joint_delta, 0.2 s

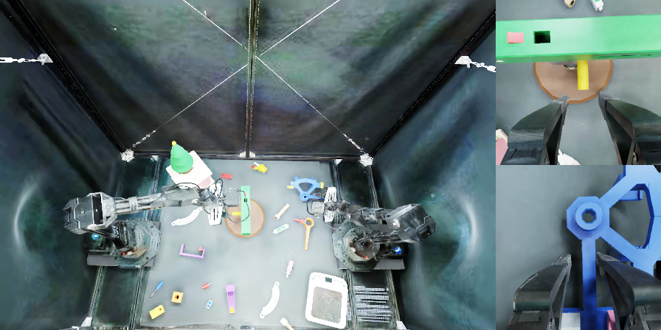R joints -61 -9 78 -25 -25 -41, 212 -309 30, 50 47 -72, 83 -4 56, 26. L joints 18 -7 27 -10 40 21, 104 75 178, 4 -52 -86, -100 -4 -1, 29. Camera -217 19 1256, 44 -1 -90, 1 -100 2

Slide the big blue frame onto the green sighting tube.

R513527487540481466499 L500500500500500500501
